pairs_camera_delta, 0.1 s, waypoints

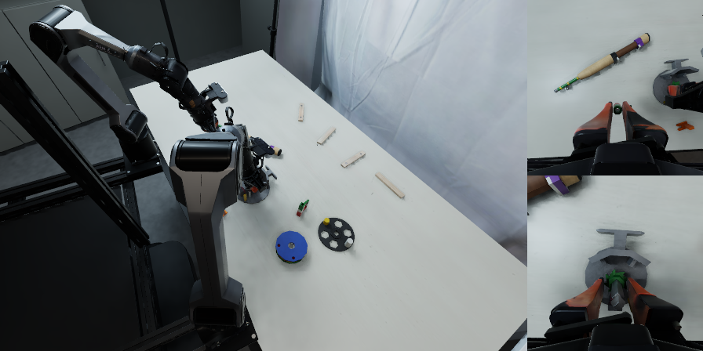R -39 21 808, 13 52 84, 60 64 -49, 34. L -152 -143 818, 30 44 84, 47 70 -54, 13. Camera 688, 1 -61 -79

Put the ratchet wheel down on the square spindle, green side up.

R: position x=+0 y=-19 z=-20 rotation rx=+0.1 ry=-0.2 rz=-0.5 grip=-1 | L: position x=+0 y=-1 z=+1 rotation rx=+0.5 ry=-0.3 rz=+0.2 grip=-13
